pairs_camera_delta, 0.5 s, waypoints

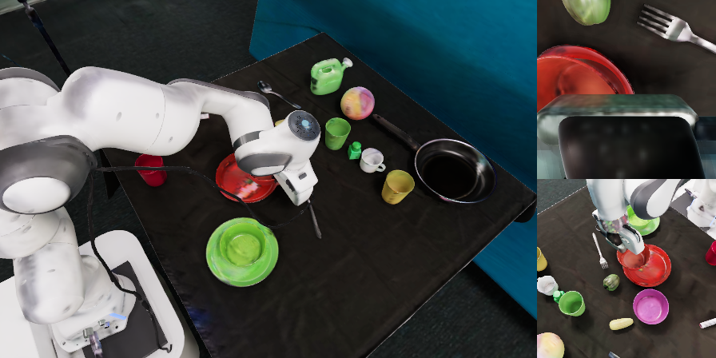R 23 -1 918, -16 38 91, 56 79 -23, 2. Camera 860, 0 -54 -84

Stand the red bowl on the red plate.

position x=-52 y=+1 z=+19 rotation rx=+1.7 ry=+1.4 rz=+0.5 grip=-2
